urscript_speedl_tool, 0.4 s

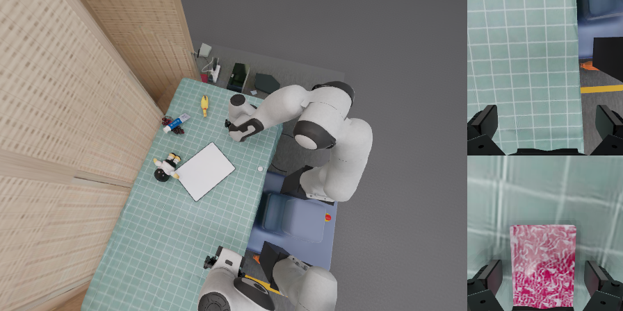R 19 1065 464, 0 100 -1, 98 0 -18, 72. L -30 780 -206, 3 100 0, 92 -3 -38, 85. Camera 1076, 0 96 27, 100 0 0

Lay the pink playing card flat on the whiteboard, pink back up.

speedl(in_tool([0.001, 0.001, -0.006, 0.00, 0.00, 0.00]), a=5) # right
rq_move(70) # right
speedl(in_tool([0.000, 0.000, 0.000, 0.00, 0.00, 0.00]), a=5) # left
rq_move(0) # left
